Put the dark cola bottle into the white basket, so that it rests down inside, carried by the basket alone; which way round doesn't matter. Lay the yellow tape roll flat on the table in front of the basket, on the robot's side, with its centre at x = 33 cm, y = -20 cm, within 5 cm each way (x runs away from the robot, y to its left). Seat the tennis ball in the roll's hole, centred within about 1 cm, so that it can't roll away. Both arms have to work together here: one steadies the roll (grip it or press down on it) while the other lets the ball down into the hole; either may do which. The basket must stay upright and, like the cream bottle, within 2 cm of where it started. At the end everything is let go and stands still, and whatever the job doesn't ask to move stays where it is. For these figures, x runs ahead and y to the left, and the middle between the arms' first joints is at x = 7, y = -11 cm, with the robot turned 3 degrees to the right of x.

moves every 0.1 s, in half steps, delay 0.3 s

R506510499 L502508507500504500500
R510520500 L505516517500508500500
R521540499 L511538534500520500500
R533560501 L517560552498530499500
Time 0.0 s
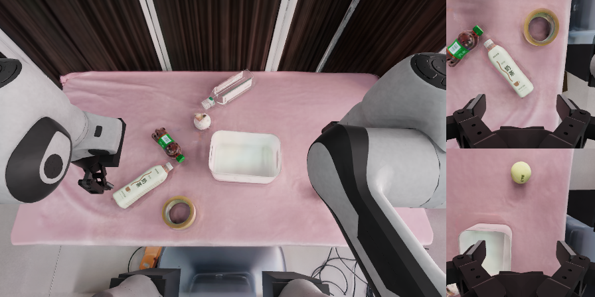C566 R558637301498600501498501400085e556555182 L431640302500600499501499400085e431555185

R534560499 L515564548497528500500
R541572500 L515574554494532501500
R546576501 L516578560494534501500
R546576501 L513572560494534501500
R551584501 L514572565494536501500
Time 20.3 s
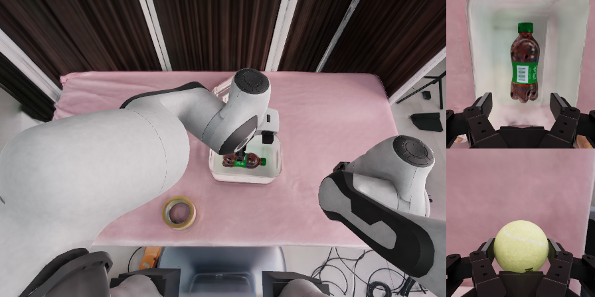C566 R583685297500600500496500400061e561547210 L508674332498600504494504400069e449553248

L438516431495506493494
L439514435496506492494
L432512432496506492494
L442508442498506490500
L438508439498506490494
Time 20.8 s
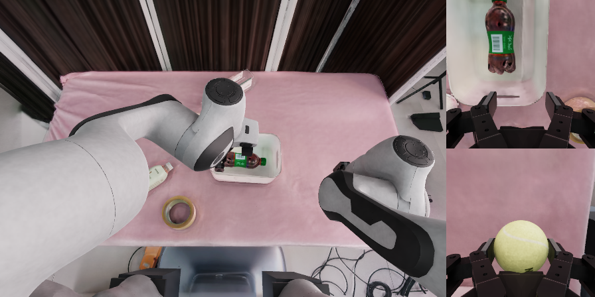C566 R583685296500600500496500400061e561547210 L495674322496600501492501400057e442549237

L435510437498506490494
L428514431498506490495
L442512442498506490500
L442522442499504492500
L443532443499504492500
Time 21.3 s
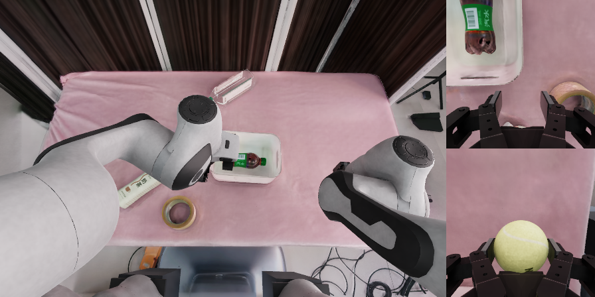C566 R583685296500600500496500400061e561547210 L483676314496600501490500401047e437547228

L440544441499506492500
L450538451499506492500
L457542457499504492494
L467542465499504492494
L473542470499504494495
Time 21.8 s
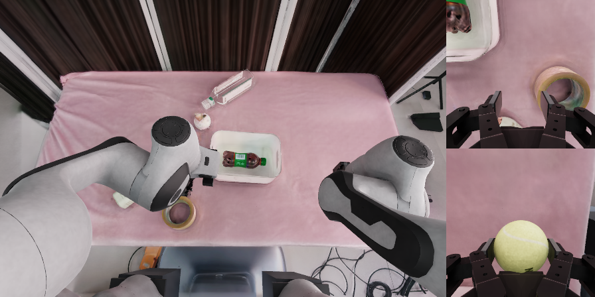C566 R583685296500600500496500400061e561547210 L472681305497600501488500401048e433546222

L476540475499504494500
L480538481499504494500
L481534485498504496500
L486528489497504495500
L489528491
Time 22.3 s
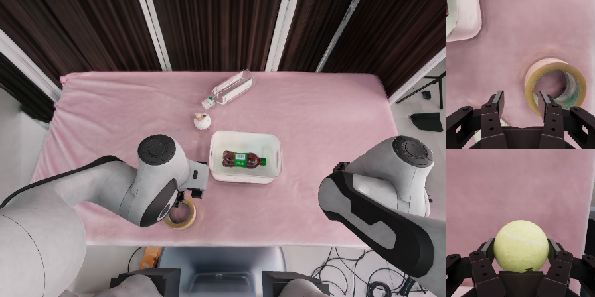C566 R583685296500600500496500400061e561547210 L466688299498600501488501401042e432546221

L491528495
L492530494
L491534492
L491532492
L492528494
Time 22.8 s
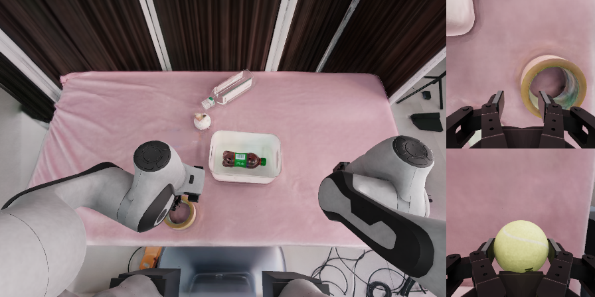C566 R583685296500600500496500400061e561547210 L464691298499600501487501401042e433546222

L494522495
L494516498
L494514498
L494512498
L497512497
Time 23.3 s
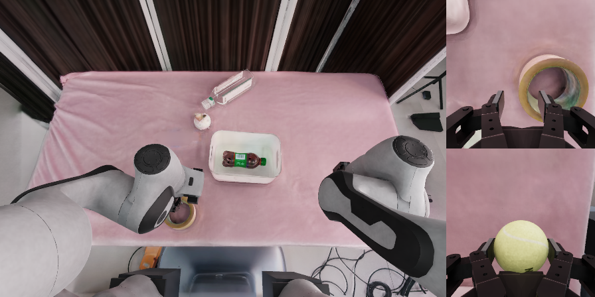C566 R583685296500600500496500400061e561547210 L463693298499600501487501401042e433547225

L498510496
L500506497
hold
hold
hold
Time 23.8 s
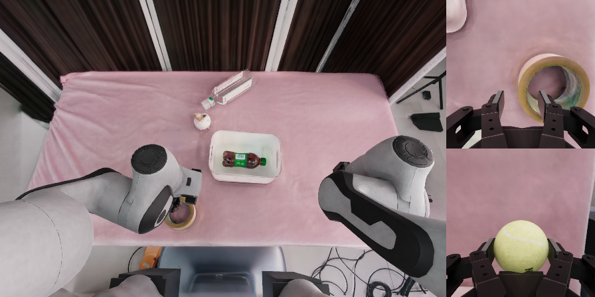C566 R583685296500600500496500400061e561547210 L462695297500600500486500401042e434547226

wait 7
L502512501
L502526501
L500546500
L498564496
L498568493
L498564493
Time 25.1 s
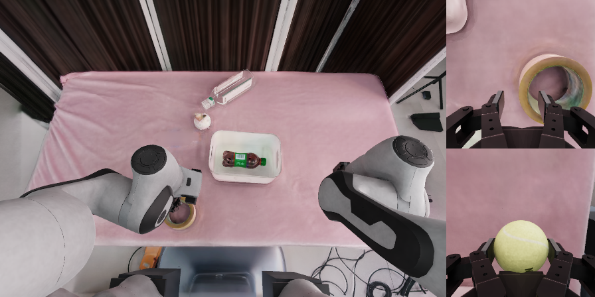C566 R583685296500600500496500400061e561547210 L463696298501600501486501401042e435547229

L498546496
L501530498
L503516503
L505508507
L505506507499500502460
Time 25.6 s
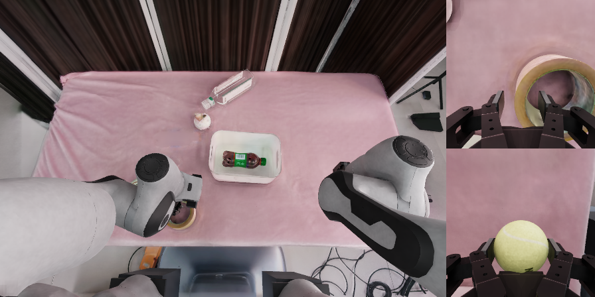C566 R583685296500600500496500400061e561547210 L462705296501600500486501401042e438549238

L505506507499500502460
L503506505499500502460
L502506501499500502474
L501506498499500502485
L501506498499500502485
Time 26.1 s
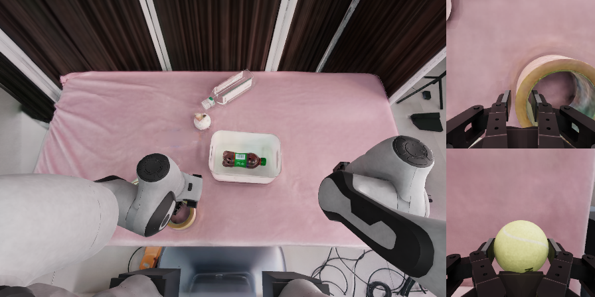C566 R583685296500600500496500400061e561547210 L462705297501600501486501401020e439549239

L501506498499500502485
L501506498
L501506498
L501506498
L501506498
L501494498499496502490
L501484498499492502490
L515462497499480502490
L529442496499468502490
L556440494502458501490
L577442491504454501490
L589454485506450499490
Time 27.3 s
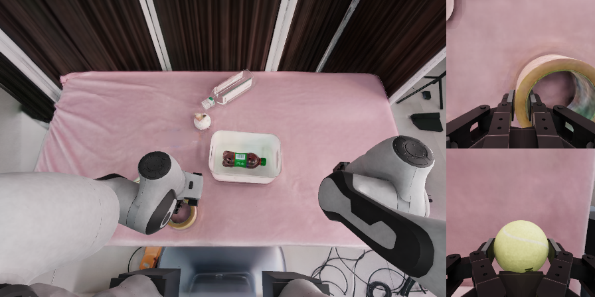C566 R583685296500600500496500400061e561547210 L463705297500600499491499400015e439549239

L592466482503450500490
L592476482503448500490
L591480487501448498490
L593486488500446500490
L593490491500446500490
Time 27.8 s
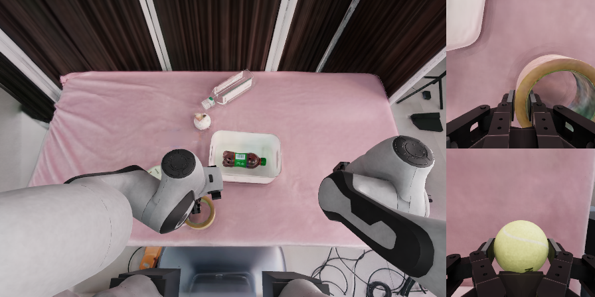C566 R583685296500600500496500400061e561547210 L478699296500600500519500402015e441548235

L593494491500448500490
L585496494499454502490
L564496498499464502490
L547504502500472503490
L533512504502478504490
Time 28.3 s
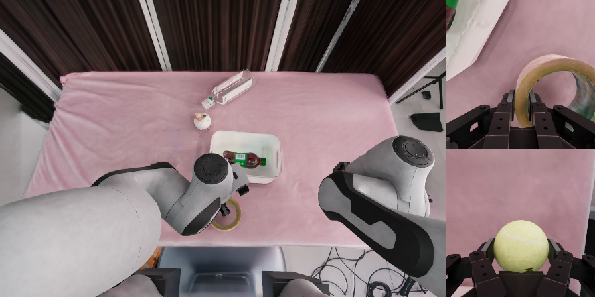C566 R583685296500600500496500400061e561547210 L497698293501600500552499415015e446549237

L523516503503482503490
L522516502503484503490
L519512502504488501490
L515504504504490501490
L509502508506494499490
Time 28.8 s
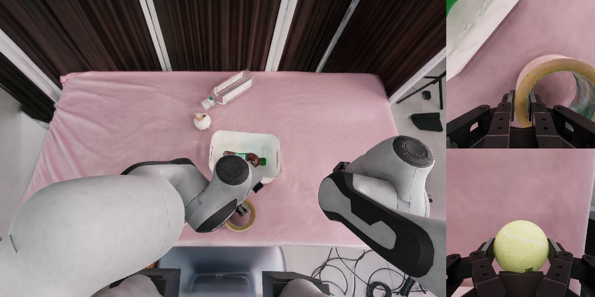C566 R583685296500600500496500400061e561547210 L504702292500600498564499423015e450552243

L505502509506496499490
L501504511506498499490
L500506510
L500502510
L498502509
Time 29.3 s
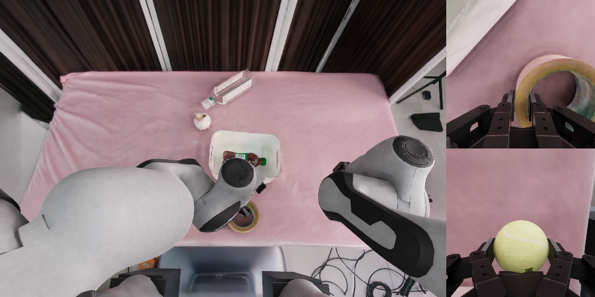C566 R583685296500600500496500400061e561547210 L506705292500600498566498425015e452553246

L498502509
L498502509
L499502507
L499502507
L498502506
L498502506
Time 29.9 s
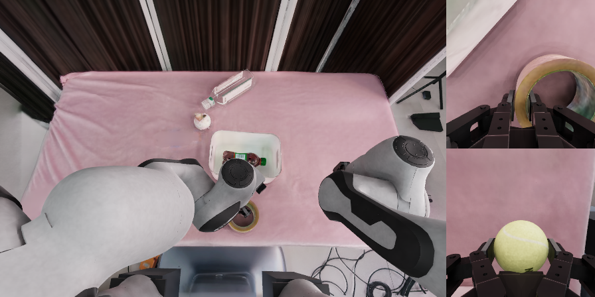C566 R583685296500600500496500400061e561547210 L507705292500600499566499425015e452553246

L500500500500500500490
hold
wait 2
L500500500500500500523
L500500500500500500523
L500500500500500500523
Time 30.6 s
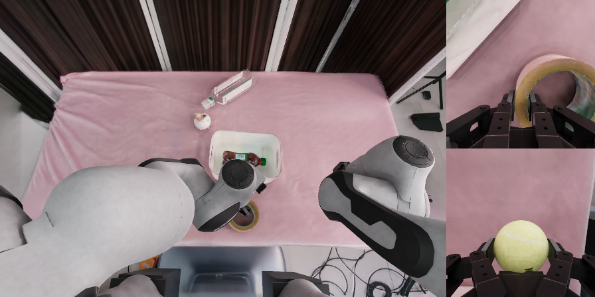C566 R583685296500600500496500400061e561547210 L507705292500600500566500425015e452554247

L500498500500500500514
L499496502
L499492502
L499492502
L497492500
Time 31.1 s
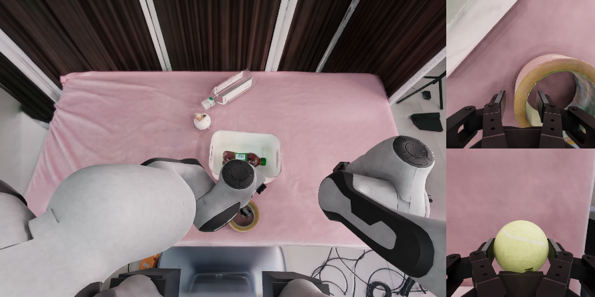C566 R583685296500600500496500400061e561547210 L507706292500600499566499425038e453554247

L497494500
L497494500
L497494500
L497494500
L497480500
L496468499
L495440496498504499500
L494418492498506496500
R488502498 L493424486497520487494
R475502495 L488438483499532479494
R448504491 L481466476499538476489
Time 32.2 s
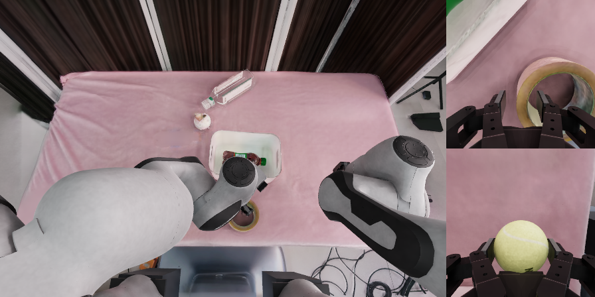C566 R583685296500600500496500400061e560547210 L508700293501600500566499425038e450552243

R422504488 L475486474500540474495
R424502489 L478498479501532480495
R414502489 L484502482502530478495
R409502488 L488502483503530477495
R415502490 L491500485504528480495
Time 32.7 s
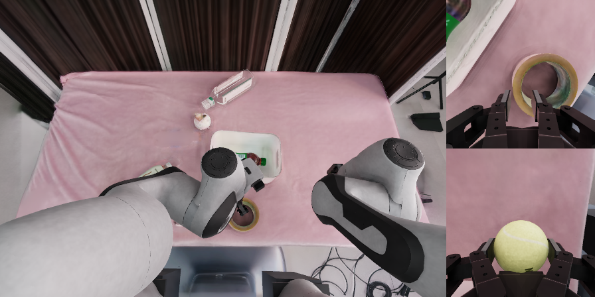C566 R576686295500600499498499400061e559547208 L507692292515599497548490413027e445549233

R409504488 L490500484506530479495
R405504487 L490500484508532478495
R414504489 L491500482508528478495
R409504488 L488500483509530476495
R406504488 L490500481510532475495
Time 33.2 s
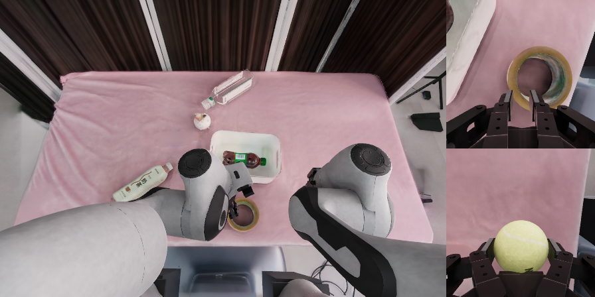C566 R561686292500600499498499400061e558548204 L506692291528596494530486406017e444548232

R423506486 L491498482509528479495
R419510483 L491498480509530476495
R415514477 L492498478510532472495
R408516474 L492500478514536467490
R406518472 L491504477517538467495
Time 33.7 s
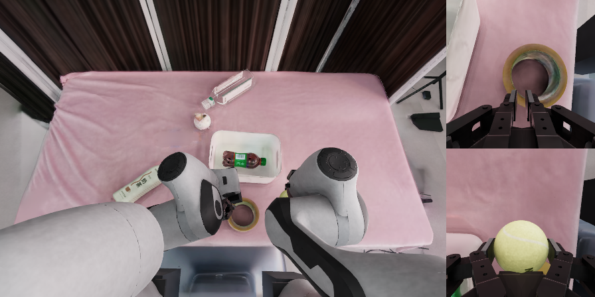C566 R546686291500600500498500400061e558548202 L504693289539592494510489401011e444548232

R409520475 L491508480516530471493
R416520480 L491514482512522476500
R422520485 L495516488507512485500
R426520489 L496520492505506491500
R443520494 L497520495
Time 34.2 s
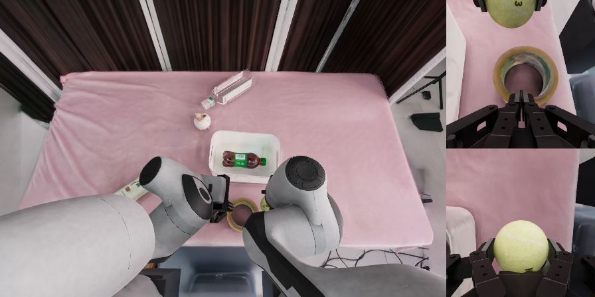C566 R532687287500600501498501400061e558548202 L503693287554584491487498401001e443548232

R446520497 L498522496
R448518501 L498524496
R449516502 L498524496
R449516502 L497524497
R451514504 L498522499
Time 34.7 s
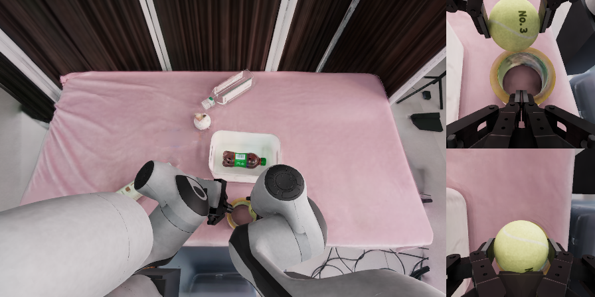C566 R524688284500600502498502400061e557548203 L503694286556582492484501401001e443548233

R452514502 L500522500
R458514504 L500520500
R458514504 L500520503
R456514503 L500520503
R459514503 L500518503
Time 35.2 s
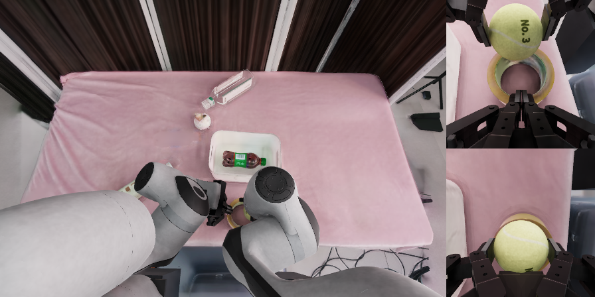C566 R521689284500600502498502400061e556547205 L503695285556582491484500401001e443548234

R462514502 L502518504
R463514504 L502516504
R466512503 L502516504
R466512503 L502516504
R469512503 L502512504
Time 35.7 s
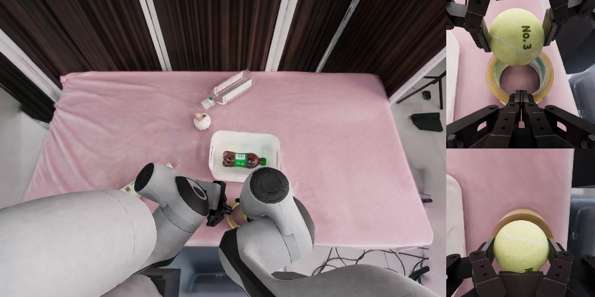C566 R519689284500600502498502400061e555547206 L503696285556582491484500401001e444549235

R469512503 L502506504
R469512503
R469512503
R473512501 L501500496
R484514500 L501500496
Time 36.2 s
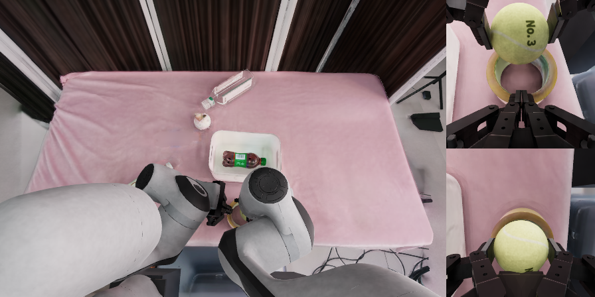C566 R518689284500600502497502400061e555547208 L503698286557582492485500401001e445549237

R493512499 L501500496
R501508498 L501500496
R506502499 L500500497
R507496501
R507494501
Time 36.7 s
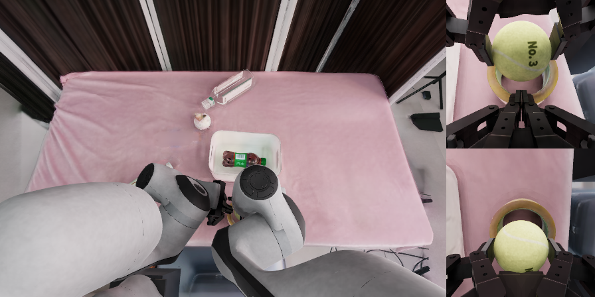C566 R514691284500600499496499400061e554547212 L503698286557582491485500401001e445549238

R506492502
R506492502
R506492502
R506494502
R507494501
R506494499
R507496498
R505498497
R507502495
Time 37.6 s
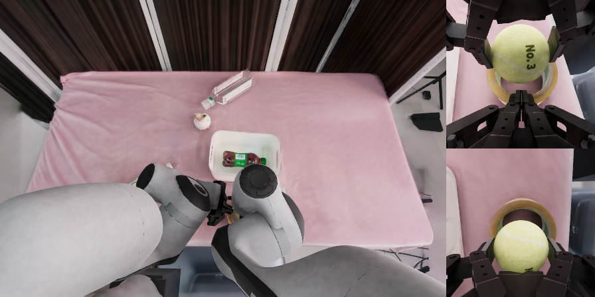C566 R514691285499600500495500400061e553547213 L503698286557582491484500401001e445549238

R508502494
R507502495
R505502497
hold
hold
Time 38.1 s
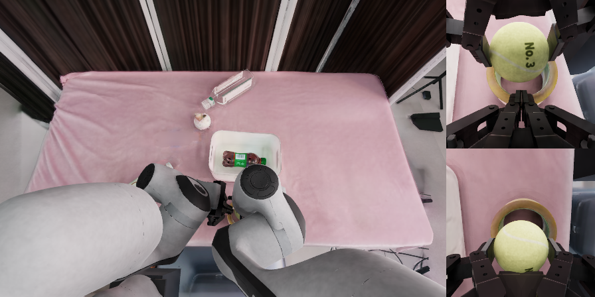C566 R514691284499600500495500400061e554547212 L503698286557582491484500401001e445549238

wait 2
L497502497
L497504497
L497506497
L497508497
R500508500501498498490 L497510497
R500518497 L495512496
R501530496 L495514496
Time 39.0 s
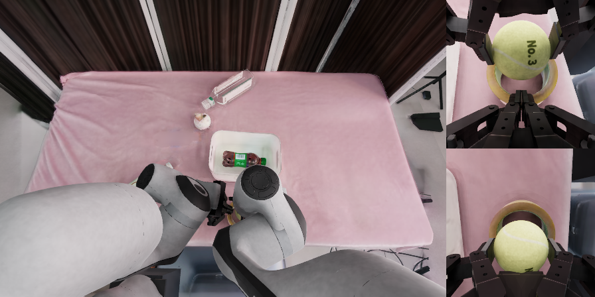C566 R515691284500600500495500400061e554547212 L503698286557582492485500401001e445549238

R499538494 L495516496
R497538497 L495516496
R493540499 L495516496
R490540502 L495516496
R490542502 L495516496
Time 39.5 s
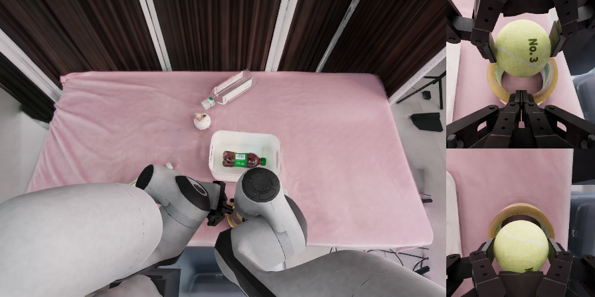C566 R516692283501600500497500400061e553547213 L503698286558581492485501401001e445549238

R490536502 L495516496
R489536501 L495516496
R487536503 L495516496
R487534503 L495516496
R487530503 L495516496
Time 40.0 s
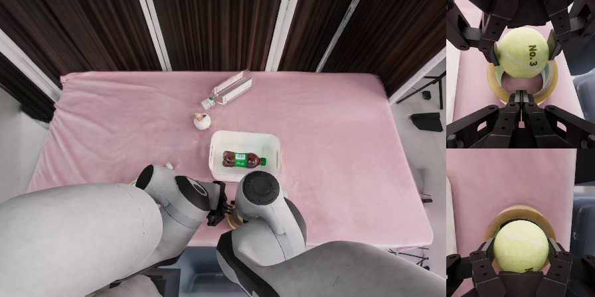C566 R517696283501600500497500400061e552547217 L503698286558581492485501401001e445549238

R487526503 L495516496
R486522501 L495516496
R485520503 L495516496
R486518501 L495516496
R490516500 L495516496
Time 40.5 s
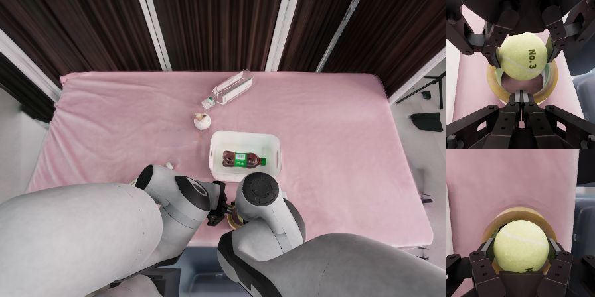C566 R517698283501600500498500400061e550547220 L503698286558581492485501401001e445549238

R493510502 L495516496
R496504505 L495516496
R498498506 L495516496
R499496504 L495516496
L495516496
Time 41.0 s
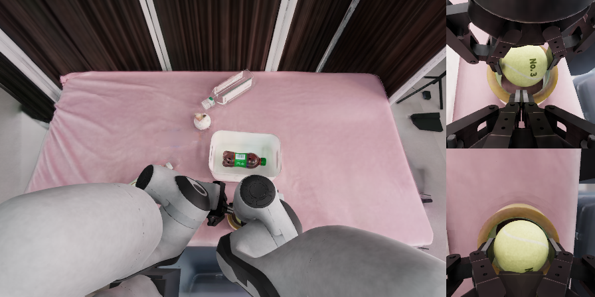C566 R515701283500600500496500400061e549547224 L503698286558581492485501401001e445549238

L495516496
L495516496
L495516496
L495516496
L495516496
L495516496
L495516496
L495516496
L495516496
R501498498498498499514 L495516496
R501498498498498499511 L495516496
R501498498498498499511 L495516496
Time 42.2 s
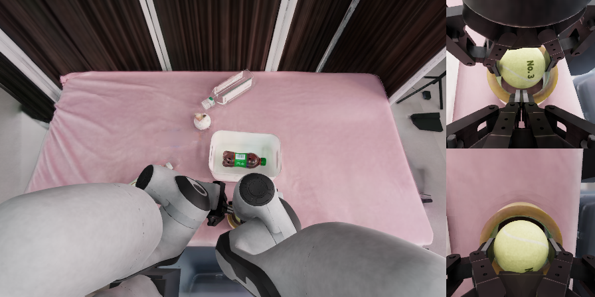C566 R515701284500600500496500400061e548547225 L503698286558581492485501401001e445549238

R501498498498500499507 L495516496
L495516496
L495516496
L495516496
L495516496
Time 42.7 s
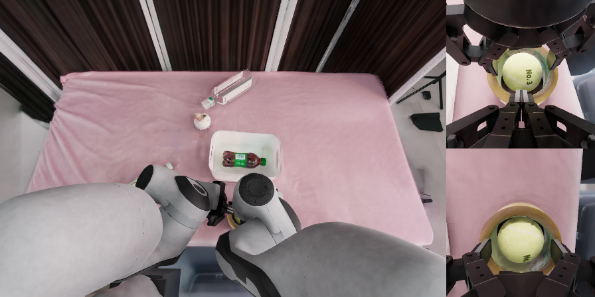C566 R515701283501600500497500400072e548547225 L503698286558581492485501401001e445549238

L495516496
L495516496
L495516496
R502488501 L495516496
R503480500 L495516496
R503452500 L495506496
R504428501 L495496496
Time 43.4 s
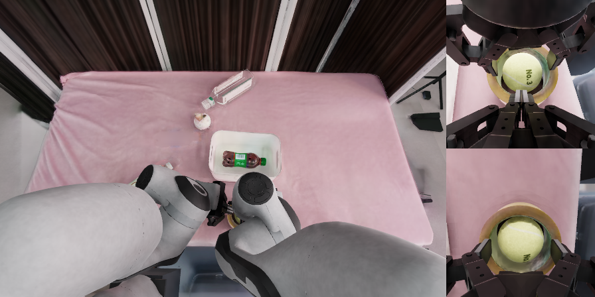C566 R515700283501600499497499400072e549547223 L503698286558581492485501401001e445549238

R513398500503500503506 L490464497
R520378501503500505506 L483432499
R527378496503498505511 L470404502
R531388494504496508506 L465382505
R522418492504494508507 L466390501
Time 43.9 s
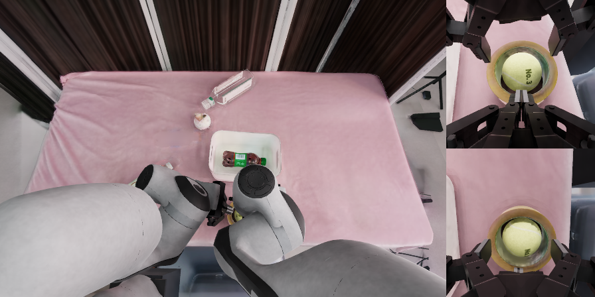C566 R517691284504600498495498400075e553547212 L503697286557582492485500401001e444549236

R515446491501494508500 L470410496
R506476492499492507500 L480442489
R502498491498492506500 L489466488
R499510494498492506500 L496482489
R498512493496494505500 L498488493
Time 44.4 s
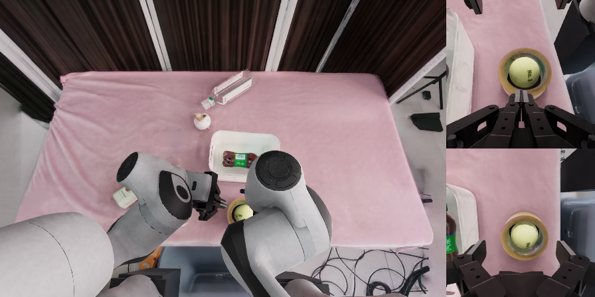C566 R522671284503600501493501400085e562552189 L497682288557582493485502401001e434547221

R498512493496494505500 L499488494
R497512495496494505500 L501486496
R497512495498494506500 L501486498
R495510496499496504500 L503486500
R493506499 L504490501
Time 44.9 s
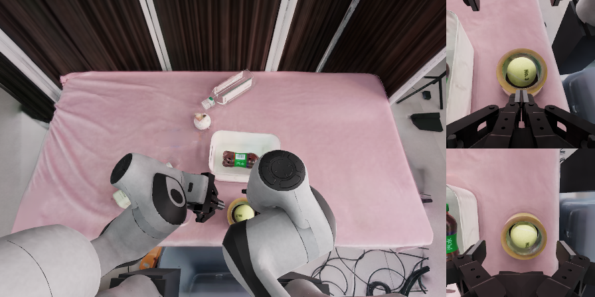C566 R523671284503600501495501400085e563553187 L496682287557582492485501401001e432547217

R489504501 L503494500
R487502503
R490502502
R493502499 L500504497
R496504499 L500504497
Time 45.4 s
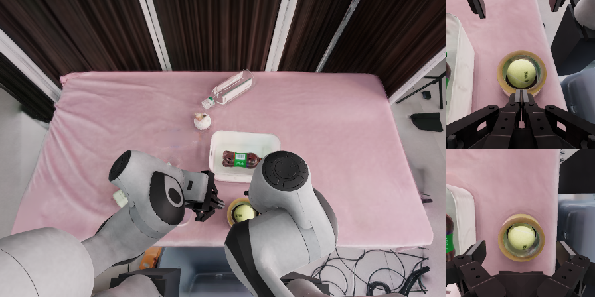C566 R523672284501600500497500400085e563553187 L496679287557582492485501401001e431547216

R496504499 L500504497
hold
hold
hold
hold
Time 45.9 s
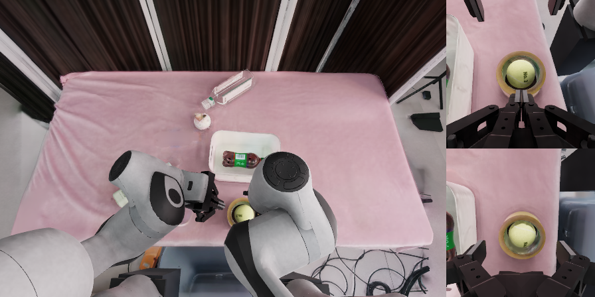C566 R523673284500600500497500400085e564553187 L497680287557582491484500401001e431547215

hold
hold
L500502503499500502540
L500502503499500502540
L500502503500500500540
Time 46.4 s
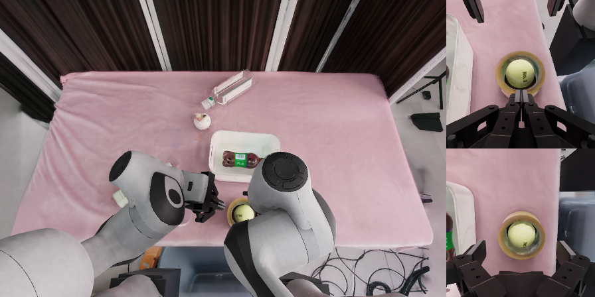C566 R522673284501600500497500400085e563552188 L497680286557582491484500401001e431547215

L500500503500500500540
L500500503500500500540
L500500503500500500540
L502500501500500500536
L502500501500500500524
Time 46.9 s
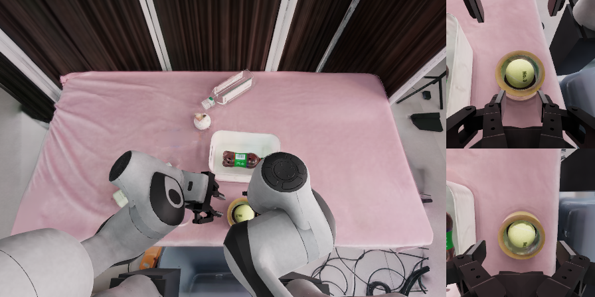C566 R522673283501600500497500400085e563552188 L496680286557582491485500401049e431547215

L502500501500500500512
hold
hold
hold
hold
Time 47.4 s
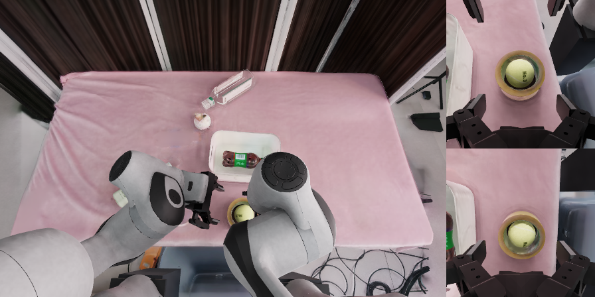C566 R522673284501600500497500400085e563552188 L496680286557582491485500401085e431547215

hold
hold
hold
hold
hold
